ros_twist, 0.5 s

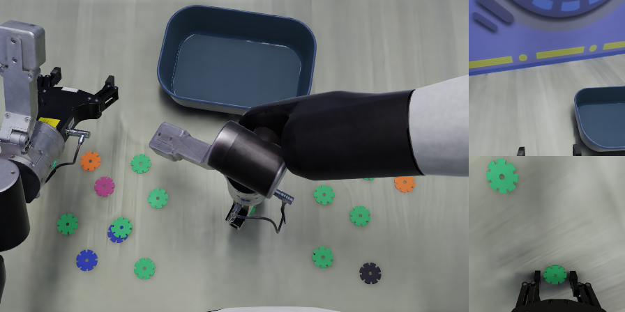R 314 -14 13, 0 0 -100, 86 -50 0, 42. L 462 216 156, 81 -14 -57, -17 -98 -1, 69. Camera 149 2 858, 28 0 -96, -1 -100 -1

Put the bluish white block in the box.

right_twist: {linear: {x: 0.032, y: -0.044, z: 0.042}, angular: {x: 0.00, y: 0.00, z: 0.00}}
right_gripper: {position: 0.043}
left_twist: {linear: {x: 0.000, y: 0.000, z: 0.000}, angular: {x: 0.00, y: 0.00, z: 0.00}}
left_gripper: {position: 0.069}
